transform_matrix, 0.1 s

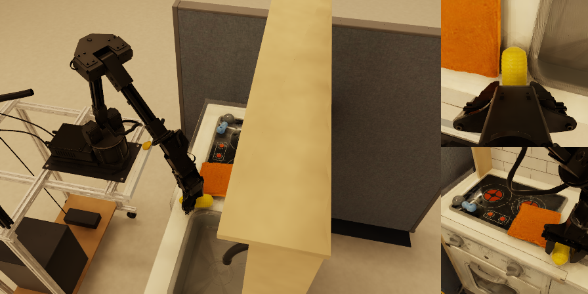R 245 -117 26, -2 18 -98, 16 -97 -18, 43. Camera 399 -572 753, -11 65 -75, 98 18 1
matrix: 0.987 0.156 -0.022 0.245 0.158 -0.972 0.176 -0.117 0.006 -0.178 -0.984 0.026; gripper: 0.043

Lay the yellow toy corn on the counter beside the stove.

matrix: 0.988 0.154 -0.028 0.246 0.157 -0.972 0.172 -0.117 0.000 -0.175 -0.985 0.028; gripper: 0.044
